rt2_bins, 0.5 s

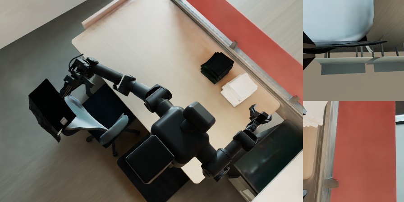R 570 -216 223, 95 15 -26, 16 -99 0, 107. L -378 635 430, -94 -23 -26, -27 1 96, 9. Camera -305 -84 1805, 21 24 -95, 76 -65 0

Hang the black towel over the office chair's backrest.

0 128 128 128 128 128 128 0 134 127 71 126 114 130 255
